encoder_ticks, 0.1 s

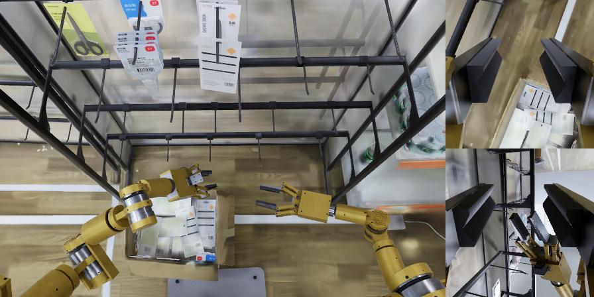R joints -112 63 101 -86 115 66 74, 371 -178 620, 30 93 -20, -95 32 2, 43. L joints 47 101 -44 -91 -20 94 2, 417 -11 673, 28 -48 -83, -94 -30 -15, 34. Camera 68 -50 1909, 35 -1 -94, -5 -100 -1
770,2769,3199,1065,3359,2799,2895,43,2583,3197,1552,1011,1819,3117,2073,34

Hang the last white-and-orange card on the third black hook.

772,2769,3197,1071,3359,2802,2894,45,2731,3199,1538,1076,1906,3099,2204,34
